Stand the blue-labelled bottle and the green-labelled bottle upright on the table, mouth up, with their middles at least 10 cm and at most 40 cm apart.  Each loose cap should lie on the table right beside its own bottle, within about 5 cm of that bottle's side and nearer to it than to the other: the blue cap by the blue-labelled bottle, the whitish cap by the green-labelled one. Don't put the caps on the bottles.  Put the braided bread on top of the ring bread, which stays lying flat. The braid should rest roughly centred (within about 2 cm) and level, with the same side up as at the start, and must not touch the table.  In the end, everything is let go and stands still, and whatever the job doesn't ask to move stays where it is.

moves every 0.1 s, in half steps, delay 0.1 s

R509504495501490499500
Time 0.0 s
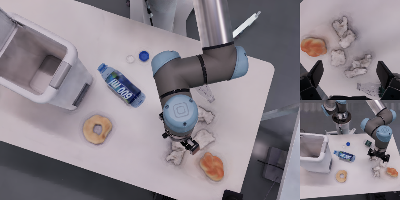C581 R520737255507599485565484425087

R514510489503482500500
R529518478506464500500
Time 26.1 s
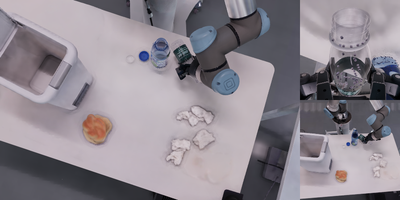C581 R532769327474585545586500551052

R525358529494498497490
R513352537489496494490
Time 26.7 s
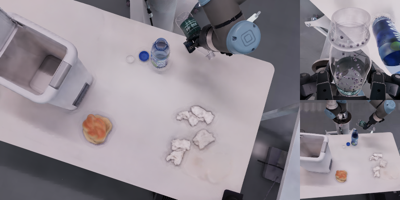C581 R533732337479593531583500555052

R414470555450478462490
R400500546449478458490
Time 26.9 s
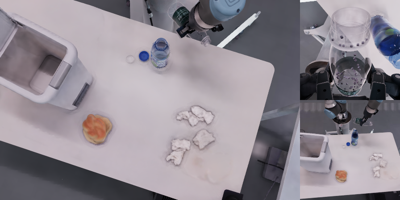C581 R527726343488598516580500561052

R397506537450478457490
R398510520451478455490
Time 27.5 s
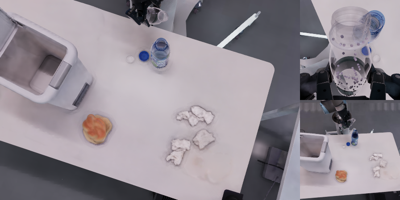C581 R498728348533590472565500576052

R395518462461480448490
R400542457466480450490
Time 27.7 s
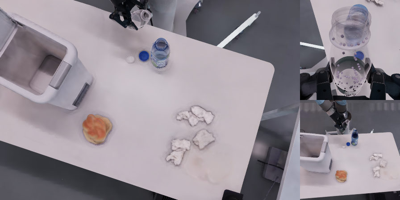C581 R489730345550579463559500580052

R405564458467480451490
R430600470475486463490
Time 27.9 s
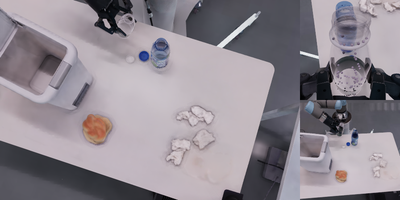C581 R480734341564565459554500584052

R448616478484490474490
R476604490493496487490
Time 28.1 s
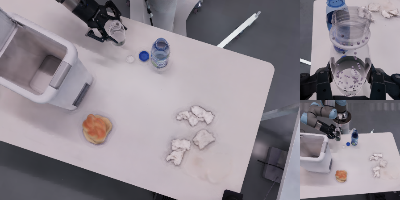C581 R473743338573554458550500587052

R487578493496498493490
R497546497
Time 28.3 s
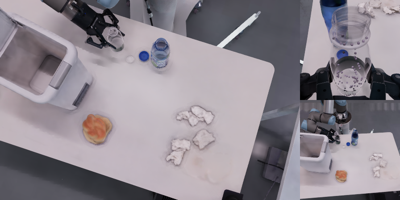C581 R471754337576550458549500587052

R500534500
R500514500
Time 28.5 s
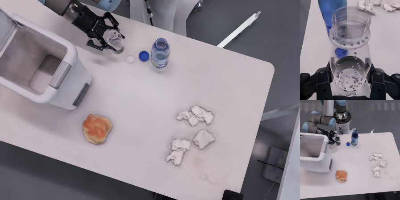C581 R471758337576550458549500587052

R500506500
hold
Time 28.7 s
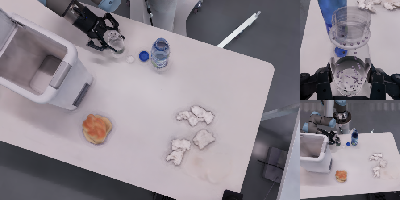C581 R471758337576550458549500587052

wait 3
R500502500
hold
R500504500
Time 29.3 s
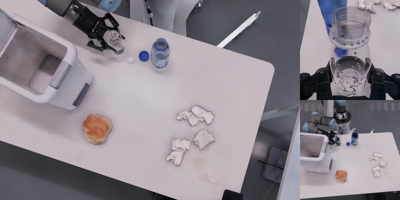C581 R471759337576550458549500587052

R500506500
R500506500
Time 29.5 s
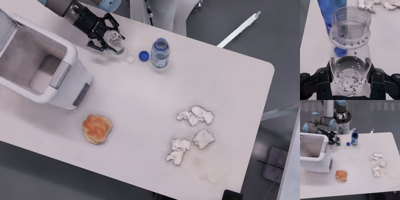C581 R471759337576550457549500587052

R500506500
R501506501
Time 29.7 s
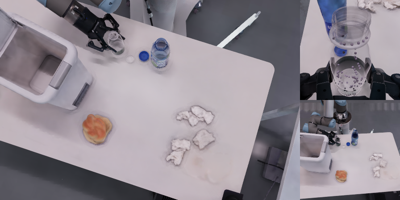C581 R471760337576550457549500587052

R501506501
R501506501
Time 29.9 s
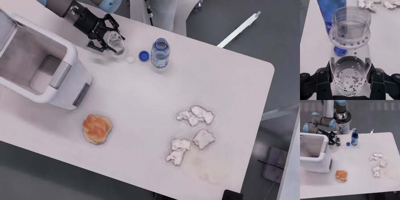C581 R471760337576550457549500587052

R500506500
R501506501
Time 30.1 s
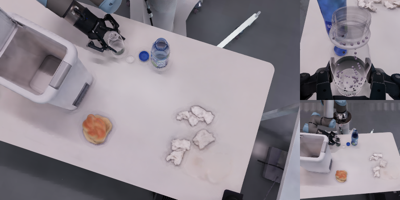C581 R471760337576550457549500587052

R501506501
R500500500
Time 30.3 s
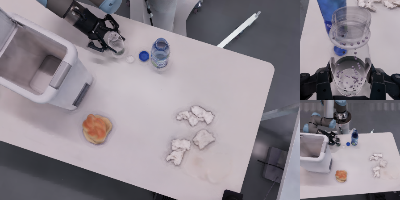C581 R471761337576549457549500587052

hold
R500498500
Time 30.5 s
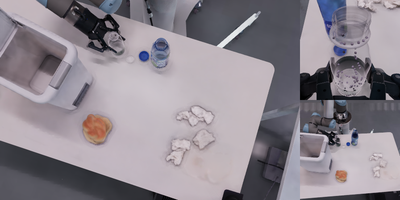C581 R471761337576549457549500587052

hold
R500498500500500500535
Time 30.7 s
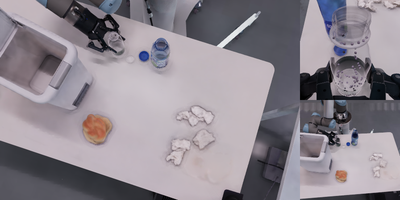C581 R471761337576549457549500587052

R500498500500500500535
R500498500499500501535
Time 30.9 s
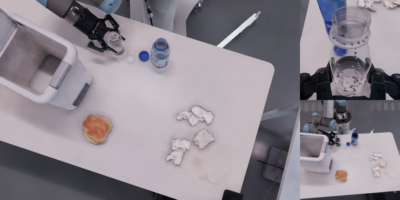C581 R471761337576549457549500587061

R500498500499500501526
R500498500499500501513
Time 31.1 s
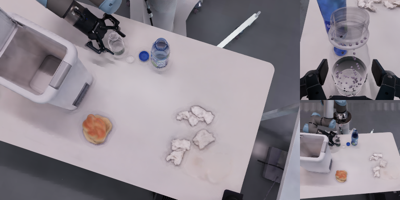C581 R471761337576549457549501587086

hold
hold
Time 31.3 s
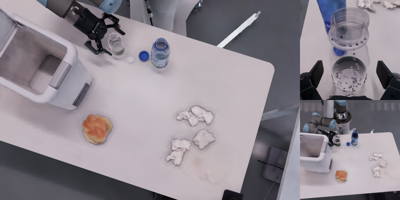C581 R471760337576549457549501587087

R487492510
R474484516
R447464529
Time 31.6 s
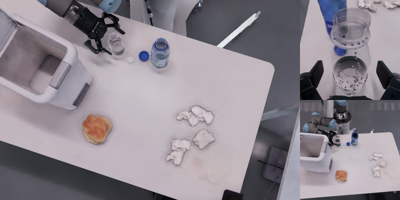C581 R470760338576549457549500587087

R431454535
R424436539
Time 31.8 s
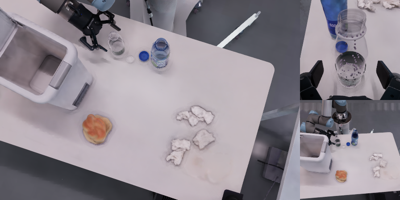C581 R463755342576549457549500587087

R433428537
R454434524
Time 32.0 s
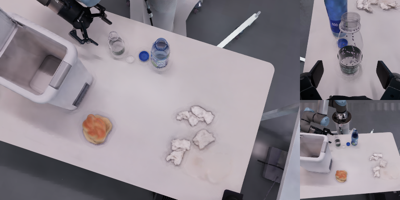C581 R458751344576549457549500587087

R469448516
R487474507
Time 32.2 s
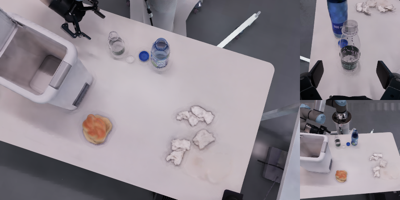C581 R454745347576549457549501587087

R494488503
hold
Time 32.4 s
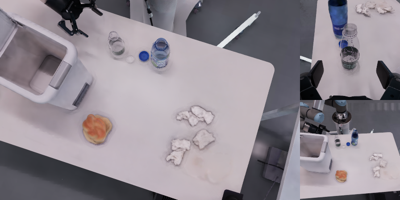C581 R453742347576549457549501587087

hold
hold
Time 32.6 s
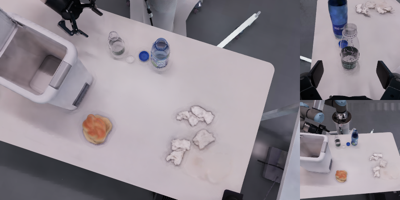C581 R453742347575550457549501587087

hold
hold
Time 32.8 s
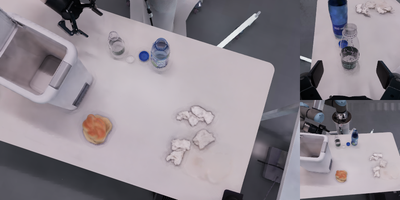C581 R453742347575550457549501587087

hold
hold
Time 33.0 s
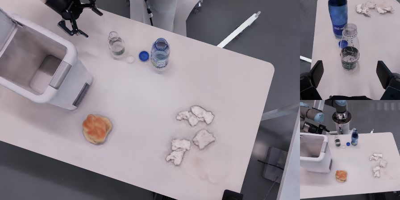C581 R453742347576550457549501587087

hold
hold
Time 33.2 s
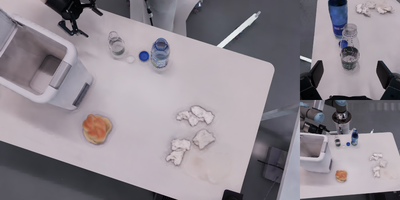C581 R453742347576550457549501587087

hold
hold
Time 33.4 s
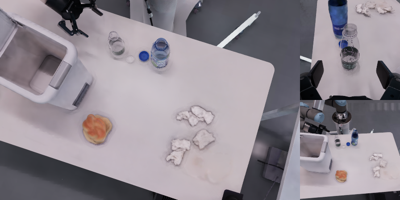C581 R453742347576550457549501587087

hold
hold
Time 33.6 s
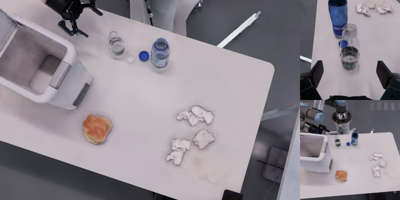C581 R453742347576550457549501587087

done
